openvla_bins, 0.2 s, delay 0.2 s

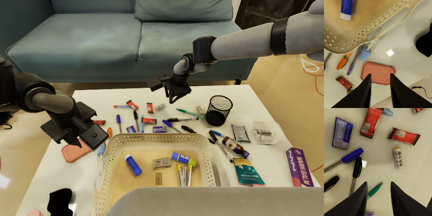R 33 -37 623, -25 62 75, -37 -77 52, 30. L -212 88 429, -1 70 71, -57 58 -58, 24. Base. Camera 529, 1 -69 -72

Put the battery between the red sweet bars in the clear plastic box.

125 142 148 126 124 121 84 128 128 128 128 128 128 69 128 128 128
